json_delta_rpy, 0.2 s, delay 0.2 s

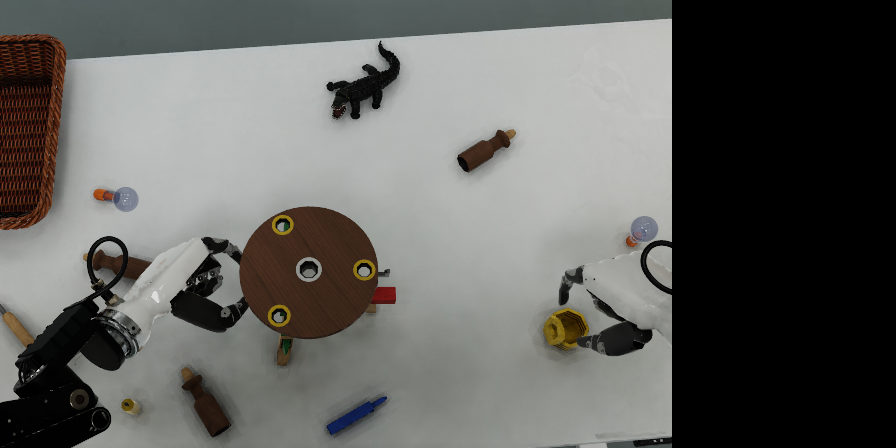R 298 -277 90, -17 66 -74, 97 24 -1, 41, tips -66 114 169, -74 177 184, -68 118 134, -87 121 123, -107 124 112. L 370 87 97, -5 -91 -42, 100 -3 -6, 25, tips 29 116 189, 31 177 200, 38 127 148, 59 132 142, 80 136 135. Camera 102 10 931, 37 -3 -93, -9 -100 0

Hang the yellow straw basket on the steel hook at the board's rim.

{"right": {"position": {"x": 0.4, "y": 3.5, "z": -11.9}, "grip": 0.50}, "left": {"position": {"x": -0.3, "y": 0.3, "z": -0.8}, "grip": 0.33}}
